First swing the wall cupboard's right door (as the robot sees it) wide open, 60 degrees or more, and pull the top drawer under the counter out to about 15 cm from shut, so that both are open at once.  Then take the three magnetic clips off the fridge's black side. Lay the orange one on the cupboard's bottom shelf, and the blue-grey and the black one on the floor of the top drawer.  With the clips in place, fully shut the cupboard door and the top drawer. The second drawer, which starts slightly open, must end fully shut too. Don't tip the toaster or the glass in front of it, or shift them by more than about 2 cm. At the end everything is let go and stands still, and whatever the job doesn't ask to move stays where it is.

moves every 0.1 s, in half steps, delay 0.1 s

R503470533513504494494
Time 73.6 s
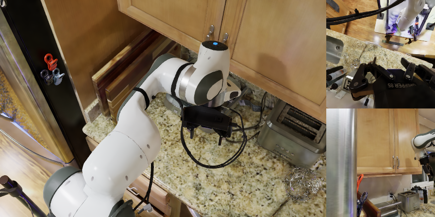C558 R531758378501594467406512532084e457692308

R507442566530508489494
R508414596542512485490
R508394609548514483494
R505386612549514481490
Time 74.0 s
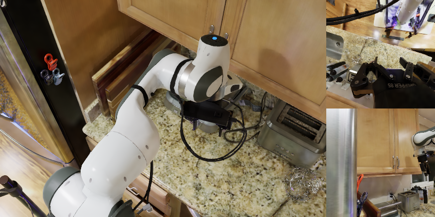C558 R533753385504597476407512535076e457692307

R506386613552514482494
R506388613552516482490
R507390612550516483494
R507392612549516484490
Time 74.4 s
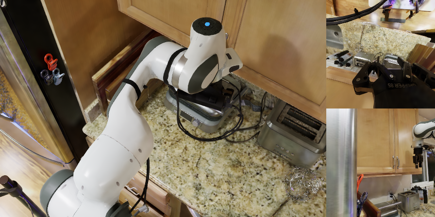C558 R534738401513599500411512544064e456693306

R506392613549514484494
R506392613549514484490
R507392612549514484494
R509394613549514484490
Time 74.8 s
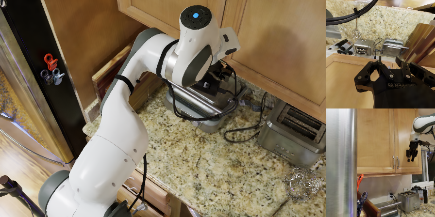C558 R536721420525593526415508553050e456693306

R509394613550514486494
R508424583535510490495
R504456553520506497500
R505478529510504500500
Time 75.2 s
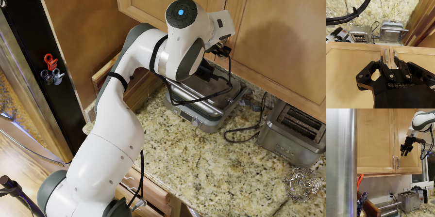C558 R537708433534583544419503558041e455693307

R505486519506504501500
R504488515
R503488513
R503490513
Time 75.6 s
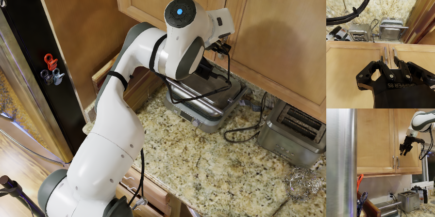C558 R537707434535582545420501559041e455693307

R502494509
R502498506
hold
hold
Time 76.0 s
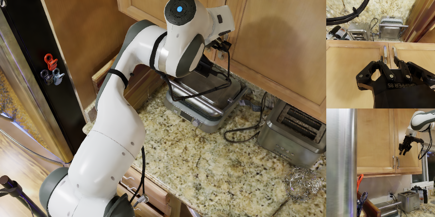C558 R537706436535582546420501560041e456692309

hold
hold
hold
hold
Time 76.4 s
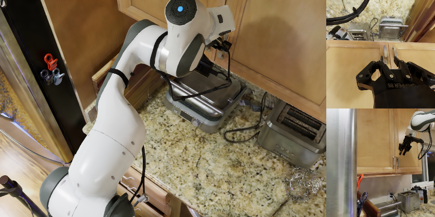C558 R538706436535582546420500560041e456692309

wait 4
R509526508
R518548519
R520556522
R523564525
R520558522
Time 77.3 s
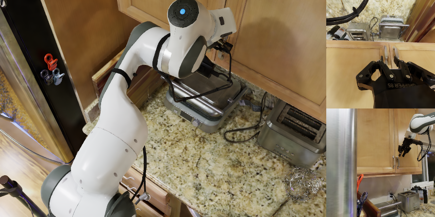C558 R539709438535582546420500560041e457692310

R518550519
R512542516
R510534513
R507530509
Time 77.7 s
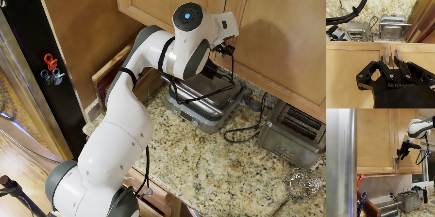C558 R542717442535582545420500560041e458692313

R506526508
R505526506
R505526506
R505526506
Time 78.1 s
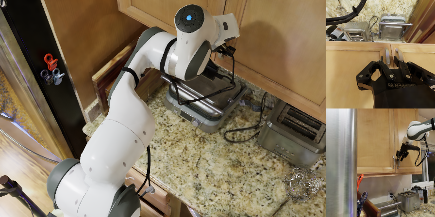C558 R543719443535582545420500560041e459693314

R505522506
R504518502
R503514500
R499510498
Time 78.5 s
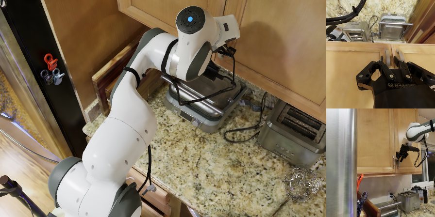C558 R544721444535582545420500560041e460693315

R499510498
R499510498
R499510498
R498508497
R498506497
R498502497
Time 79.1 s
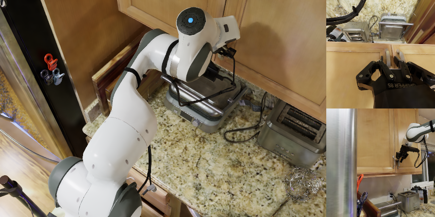C558 R545722445535582545420500560041e460693315

R498500497
R496498498
R496498498
R496498498
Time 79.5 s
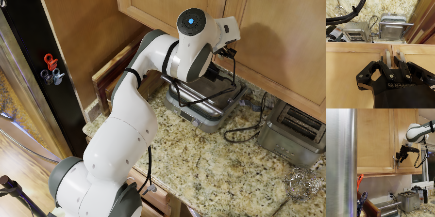C558 R545723445535582545420500560041e460693315

R498498497
R498498497
hold
hold
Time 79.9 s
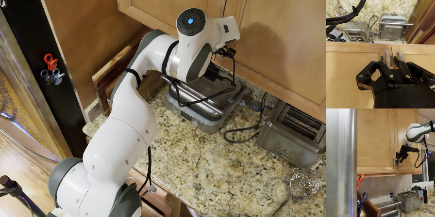C558 R544722444535582546420500560041e460693314

hold
hold
R500502500500500500460
R500500500500500500460
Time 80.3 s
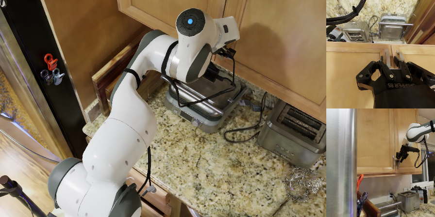C558 R544722444535582546420501560039e460693314

R500500500500500500462
R500500500500500500471
R500500500500500500481
R500500500500500500485
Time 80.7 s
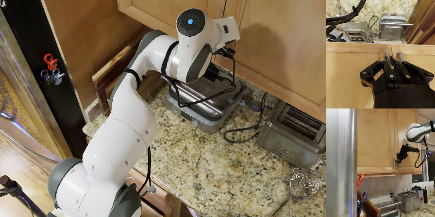C558 R544722444535582546420501560015e459693314

R500500500500500500485
R500500500500500500485
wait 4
R487500477500494500490
R473500453500488500490
R463500427500482500490
R455500408500478500490
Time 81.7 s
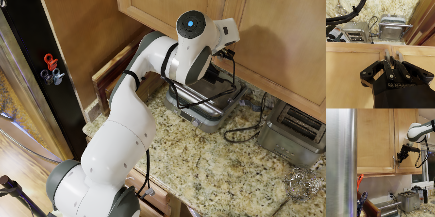C558 R543722442533582547418500558015e458693311

R455500405500480500490
R457500401500480500490
R460500396500480500490
R462500395500482503490
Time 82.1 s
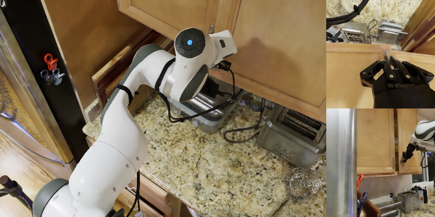C558 R538722432529582550413501549015e454693301

R467500391500482503490
R470498388500482503490
R474498390500482500490
R478498389500482500490
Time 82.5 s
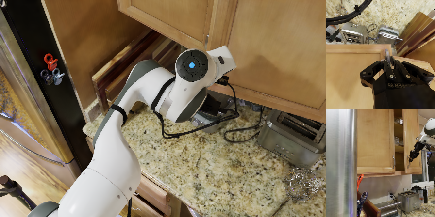C558 R533722418523582553408500539015e449696289

R483498388500482500490
R487498390500480500490
R492498391500480503490
R496498393500480503490
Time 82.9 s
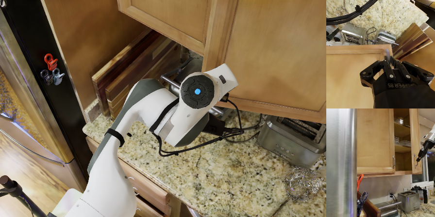C558 R530722401516582555404501527015e445701276

R499498396500482503490
R505498397500482500490
R509498396500482500490
R510498397498484501490
